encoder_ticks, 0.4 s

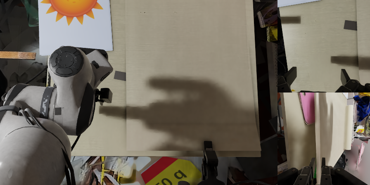R joints -9 -55 124 -139 4 119 40, 90 -80 54, 79 -44 -43, 37 -21 90, 16. L joints -15 1 -18 -152 1 152 -1, 357 157 96, 0 0 -100, -55 -83 0, 88. Camera 55 153 1309, 20 -11 -97, -47 -88 0
1941,1423,3454,467,2094,3404,2507,16,1876,2054,1847,322,2059,3777,2038,88

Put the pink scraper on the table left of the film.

1942,1425,3453,462,2081,3418,2506,0,1876,2054,1847,322,2060,3777,2039,88
